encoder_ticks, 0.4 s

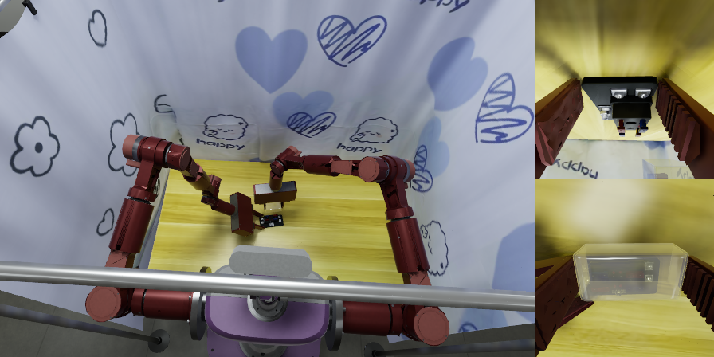R joints 17 103 124 68 -41 48 41, 445 -3 80, 0 1 -100, 19 -98 -1, 66. L joints 161 -100 -94 -95 88 37 -23, 396 49 17, 10 -63 -77, 99 17 -1, 49. Camera -119 4 1270, 50 2 -86, 7 -100 2
2236,3217,3464,2822,1586,2593,2519,66,3876,915,979,968,3054,2467,1786,49

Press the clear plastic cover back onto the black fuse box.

2288,3252,3410,2919,1624,2464,2536,25,3876,915,979,968,3054,2467,1786,7
